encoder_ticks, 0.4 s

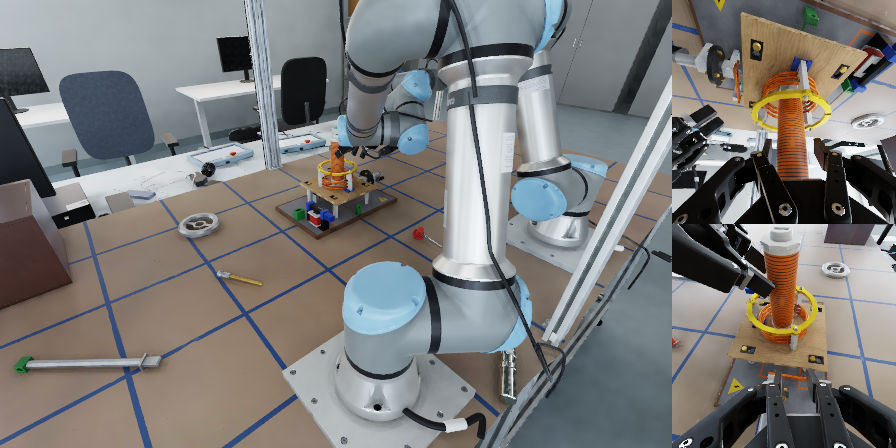R joints 85 -66 94 -107 -51 -111, 605 -129 151, -10 64 -76, 98 18 2, 34. L joints -127 -111 -108 -18 126 136, 542 -6 206, 70 20 -68, -28 96 -1, 58. Camera -235 641 579, 66 -52 -54, -63 -78 -1
3011,1297,3113,833,1465,791,34,598,790,816,1848,3484,3601,58

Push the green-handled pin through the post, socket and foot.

3011,1297,3113,833,1465,791,34,588,831,833,1787,3489,3590,59
